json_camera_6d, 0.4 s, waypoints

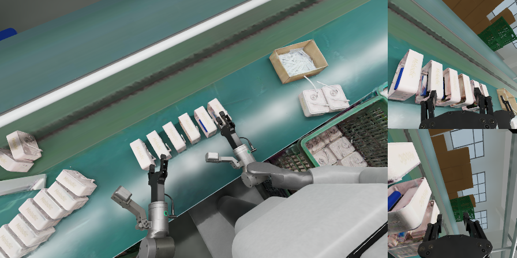R 106 -47 719, -44 -85 28, 17 -39 -91, 41. L -126 116 624, -13 -79 61, 60 -55 -59, 72. Camera 815, 0 -30 -95
{"right": {"position": [0.106, -0.047, 0.719], "rotation": [-0.880, 0.355, -0.316, 0.171, -0.385, -0.907], "gripper": 0.041}, "left": {"position": [-0.126, 0.116, 0.624], "rotation": [-0.791, -0.289, -0.540, 0.599, -0.547, -0.585], "gripper": 0.072}}

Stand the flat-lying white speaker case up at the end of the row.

{"right": {"position": [0.132, -0.081, 0.678], "rotation": [-0.824, 0.179, -0.537, 0.397, -0.493, -0.774], "gripper": 0.072}, "left": {"position": [-0.126, 0.116, 0.624], "rotation": [-0.790, -0.289, -0.540, 0.600, -0.547, -0.585], "gripper": 0.072}}
